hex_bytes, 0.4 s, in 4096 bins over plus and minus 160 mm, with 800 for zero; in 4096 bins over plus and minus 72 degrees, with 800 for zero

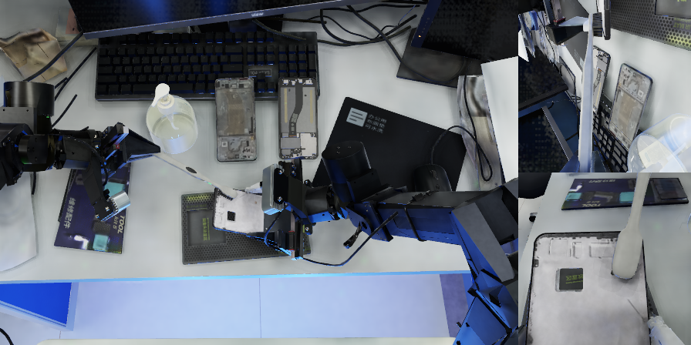R 5 810 275, -90 43 1, 2 2 100, 74. L -157 708 339, 83 51 22, -53 85 4, 7. Camera 866, 1 92 39, 100 -1 0

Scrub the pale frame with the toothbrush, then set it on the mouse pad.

7EA7F27FE8017F58139E49E98207AA7D68C4741FF7
